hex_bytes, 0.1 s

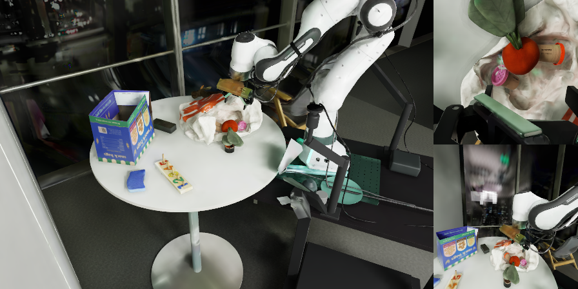R 76 697 1288, -8 96 27, -90 -19 39, 88. Camera 873, 0 58 82, 100 1 0

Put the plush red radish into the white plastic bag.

7FF802807800800800000
